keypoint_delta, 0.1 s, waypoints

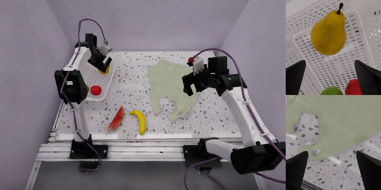R 252 622 412, -31 75 59, 84 -7 53, 87. L -290 742 640, 9 90 43, 82 18 -55, 87. Camera 850, 0 87 50, 100 0 0

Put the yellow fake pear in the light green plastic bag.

R500500500500499500500500500 L499490504510496503507493513
